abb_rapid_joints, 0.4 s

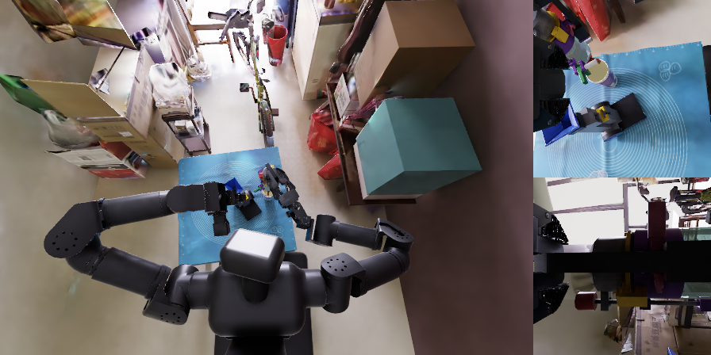R joints -44 -67 81 -138 134 13 46, 436 -58 437, 88 48 3, -48 88 0, 16. L joints -148 53 -131 -142 8 -5 -55, 320 83 437, 23 -24 -94, -3 97 -25, 0. Camera 74 -34 1341, 35 0 -94, -2 -100 -1
T_ROB_R: MoveAbsJ [-43.7,-67.1,81.4,-138.4,134.2,12.6,46.0], vmax, fine, tool0;
T_ROB_R: g_MoveTo 16.1;
T_ROB_L: MoveAbsJ [-148.0,52.8,-130.5,-142.3,7.7,-5.1,-55.5], vmax, fine, tool0;
T_ROB_L: g_MoveTo 0.0;

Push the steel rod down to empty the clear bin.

T_ROB_R: g_MoveTo 0.0;
T_ROB_L: MoveAbsJ [-143.7,46.6,-122.8,-128.5,4.3,-28.0,-54.7], vmax, fine, tool0;
